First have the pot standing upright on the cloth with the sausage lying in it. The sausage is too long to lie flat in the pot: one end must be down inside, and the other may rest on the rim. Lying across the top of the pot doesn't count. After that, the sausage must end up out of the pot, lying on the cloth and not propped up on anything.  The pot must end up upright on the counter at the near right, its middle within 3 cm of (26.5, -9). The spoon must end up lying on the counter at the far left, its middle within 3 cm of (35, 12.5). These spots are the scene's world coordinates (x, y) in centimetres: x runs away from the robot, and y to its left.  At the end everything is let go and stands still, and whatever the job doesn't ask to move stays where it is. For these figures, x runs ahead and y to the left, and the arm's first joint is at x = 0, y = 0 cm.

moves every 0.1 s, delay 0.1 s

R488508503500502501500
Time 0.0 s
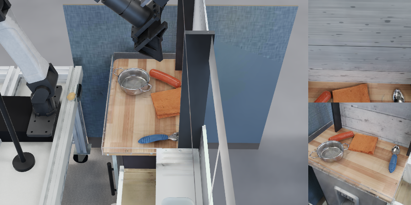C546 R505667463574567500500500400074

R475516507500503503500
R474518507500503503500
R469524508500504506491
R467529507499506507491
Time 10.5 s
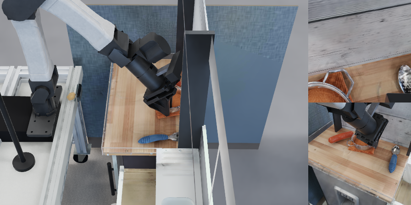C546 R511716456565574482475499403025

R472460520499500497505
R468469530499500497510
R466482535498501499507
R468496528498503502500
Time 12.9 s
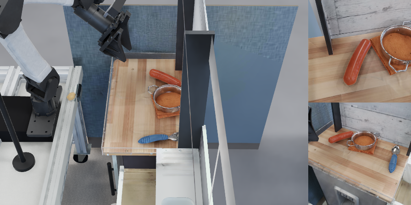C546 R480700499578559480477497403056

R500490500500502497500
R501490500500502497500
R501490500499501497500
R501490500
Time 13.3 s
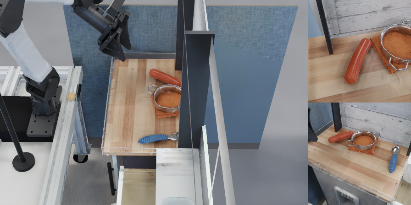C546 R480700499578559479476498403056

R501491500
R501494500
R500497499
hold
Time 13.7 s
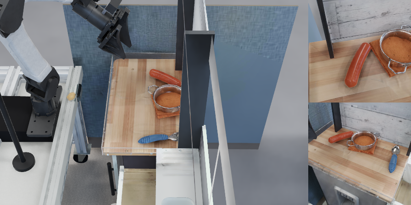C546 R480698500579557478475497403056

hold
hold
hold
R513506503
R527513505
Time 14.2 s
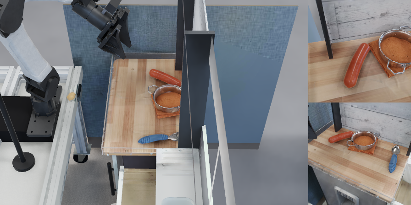C546 R480698499579557478475497403056

R532517506
R536523505
R536525506502497501500
R539529504502496501500
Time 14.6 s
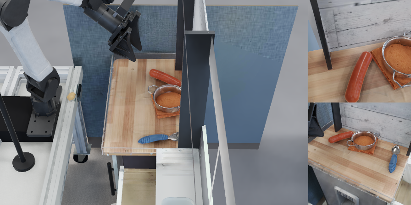C546 R489701499579556475472497404056

R527524504502496502500
R527525502502495501500
R529526500503495501500
R528528497502496501500
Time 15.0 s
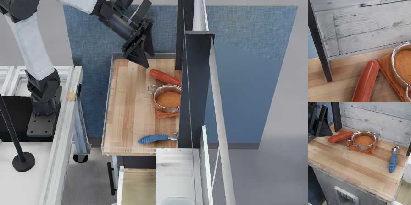C546 R499707499579556475472497404056

R523530493501496501500
R519527494502495501500
R515524494502496500500
R512521493502496501500
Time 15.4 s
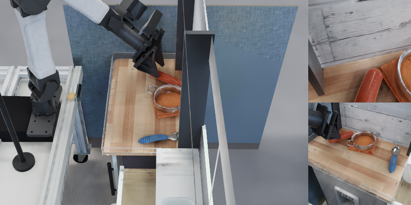C546 R506715495578557475472497404056

R507517496502496500500
R505515497501496501500
R502513498501497501486
R499513497501497502486
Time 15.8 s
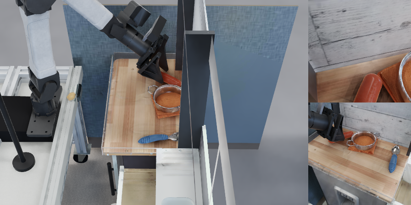C546 R509718494579556476473498404051

R497511497501497502463
R496511497500498502474
R497510498500498502477
R498509498500498502488
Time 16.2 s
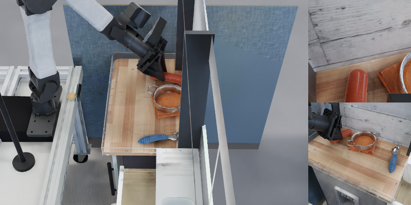C546 R509718494579556477473499404022

R498509498500498502488
R498509498500498502488
R495502497
R493495495
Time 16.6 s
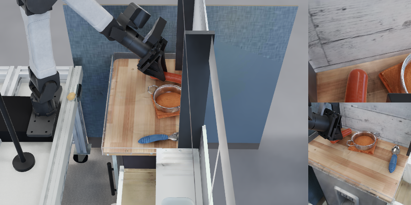C546 R509718494580556478474499403022

R492478492499499503490
R492461490
R497451490
R503449492
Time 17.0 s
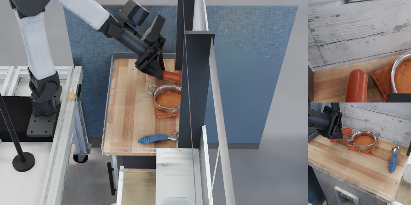C546 R508713492579557478475499403022

R502466495
R497484495498499503490
R494496497498499504490
R495498497498499503490
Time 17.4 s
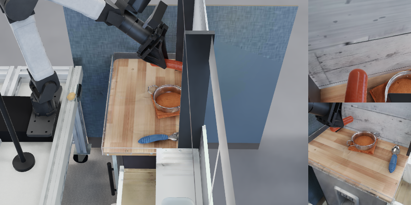C546 R509704491579557479475499403022

R498495498
R499494499
R500493500
R502492501
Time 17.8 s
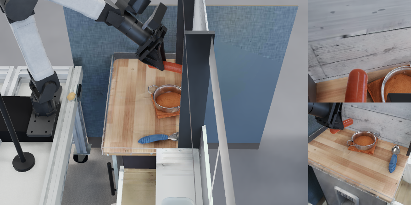C546 R508704490578558478475497403022

R503492501
R502495501
hold
hold
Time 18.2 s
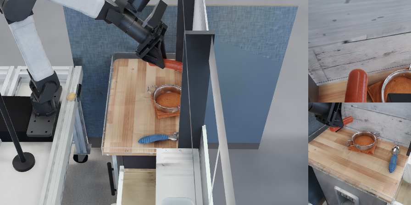C546 R508702490579557479475498403022

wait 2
R496506488502498506490
R493511476503496512490
R490513464504493517490
R486516461504490520490
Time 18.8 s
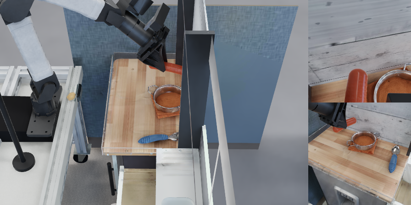C546 R509703485576562480475499403022

R485516473503488519490
R489519477503487518490
R495520479503487517490
R502521485503490512490
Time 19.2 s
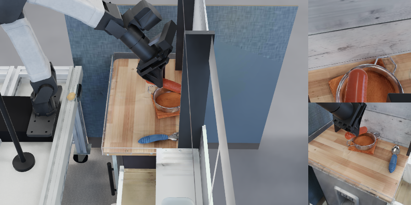C546 R506706472566574486480499402022

R504524490501492509490
R501522500501493506490
R501518503501495503490
R501513503501497501508
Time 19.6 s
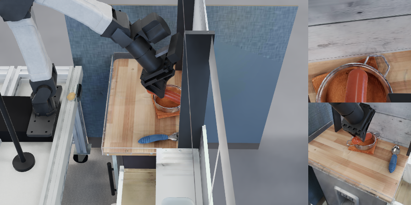C546 R507711468559580490485499401022

R500511500
R498512499500499501521
R497512499499500501520
R497512500499500501513
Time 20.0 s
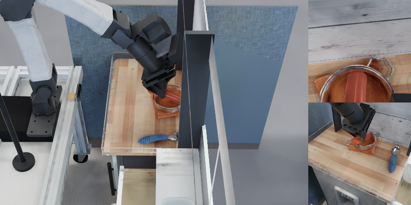C546 R508711468560580492487499401037

R497511500
R497511501
R497510501
R498507501
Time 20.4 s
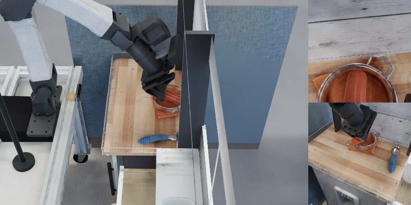C546 R507713468560580492487499401041

R493493500
R489481499
R482468492500498499500
R477458485500496498500
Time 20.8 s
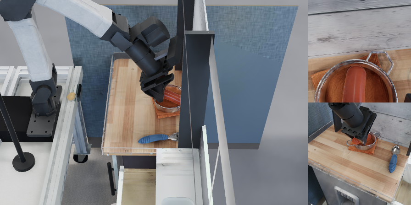C546 R505711467560580492487499401041

R478464473500492497500
R479475464499489497500
R483488470499488499500
R480499473499485499500
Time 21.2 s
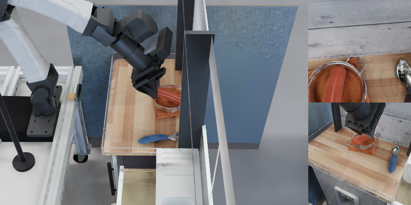C546 R501700455566575493490499400041

R479504474500483499500
R480503475500484498500
R483502473500484496500
R485502476500483495500
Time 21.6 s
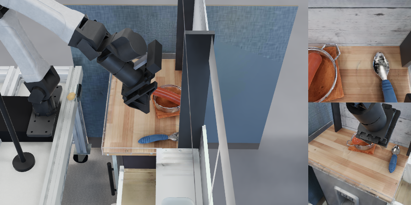C546 R496703446566575499499500400041

R485504477501484494500
R487504482501486495500
R491504489501487495500
R493505493501488496500
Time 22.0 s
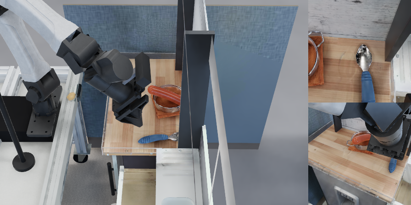C546 R492704436570572505508500400041

R493506494501490497500
R494505495501492498500
R495504496501494498500
R495503497501495499500
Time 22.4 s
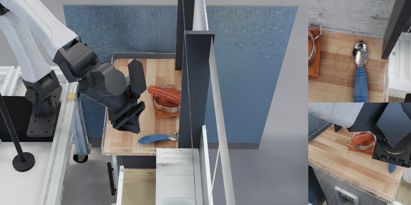C546 R490706432571569511516500401041

R494503497501496499500
R494503497501496499500
R494503497502496499500
R495503500502497500500
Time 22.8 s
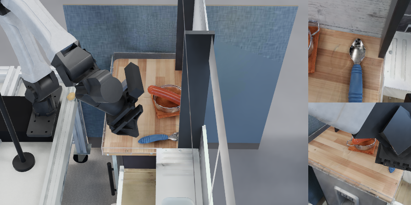C546 R489707430572568513518499402041

R496502503502497501500
R497500505
R497500505
R497500504
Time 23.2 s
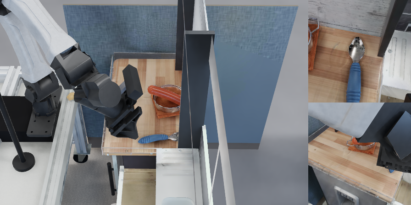C546 R488707429572568514520499402041

R497500504
R498499503
R499499502
R500498500
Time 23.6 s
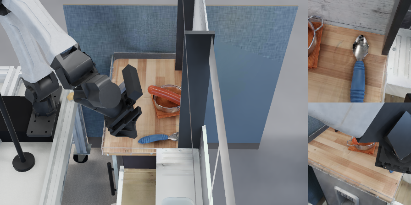C546 R487708431571569516521501402041

R501497498
R502497498
R502497497
R502497497
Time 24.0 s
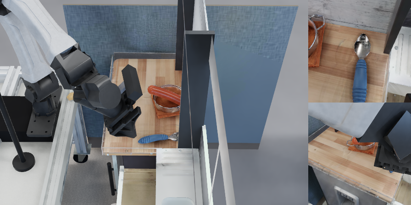C546 R487708431571569516521502402041

R502498498
R501499499
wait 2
R514506498
R528513498
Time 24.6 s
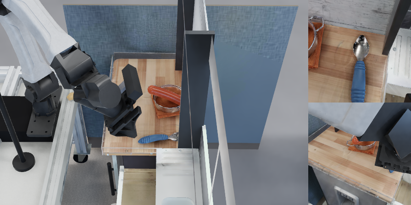C546 R488708430571569516521501402041

R534515496
R538517498498502498500
R539517496496504497500
R532512496496504497500
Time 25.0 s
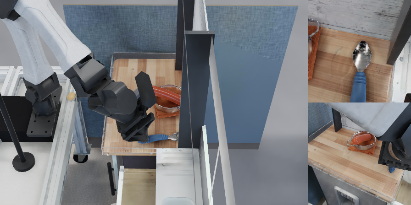C546 R496714432569569520523504403041

R524511497496504497500
R518509497496504497500
R514509499497504497500
R509512503498503499500
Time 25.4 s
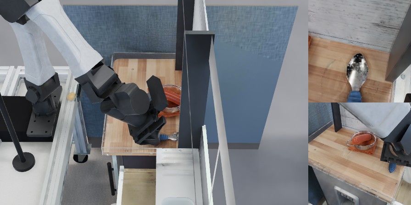C546 R503718432571568518522502403041

R501512504499503500492
R496512505499503501492
R494510504500502502464
R495508503499502502472
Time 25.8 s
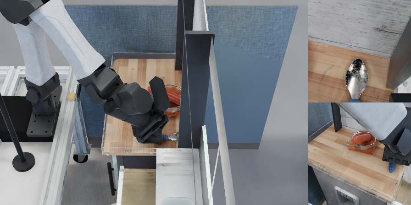C546 R505719433572567516521501402026

R496507503500502502478
R496507502499502502483
R496507502499501502483
R496507502499501502483
R495498505
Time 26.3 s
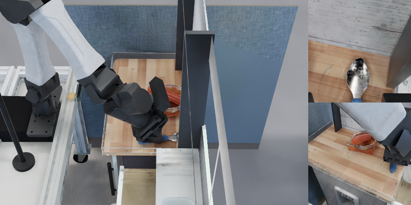C546 R505720433573567516521501402018

R493489507
R495478511
R496469515
R498475511
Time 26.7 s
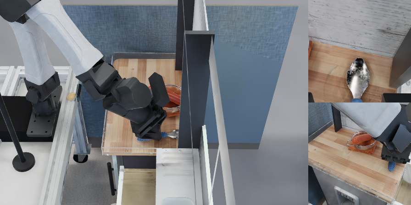C546 R504717435572568515521499402018

R500483505
R498492501501502502490
R497496501502502502490
R499495500
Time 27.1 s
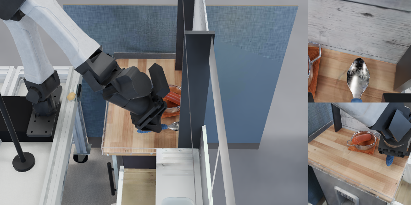C546 R504713437572568515521500402018

R500494500
R501494499
R502494499
R502495499
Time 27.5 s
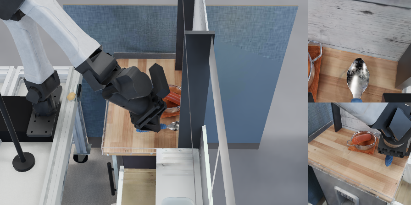C546 R503712437571569515520501402018

R501497499
hold
hold
hold
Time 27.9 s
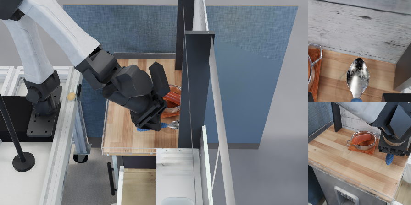C546 R504711437571568515520501402018

R499494513499501500490
R498487526499503500490
R497488527
R494492531501505501490
R490501533503507505490
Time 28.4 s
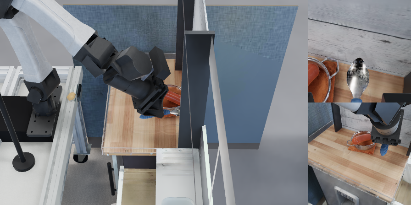C546 R506704444575565514520497402018

R489504533503508506490
R491503537502508505490
R492503536502509505490
R492506534501509505490
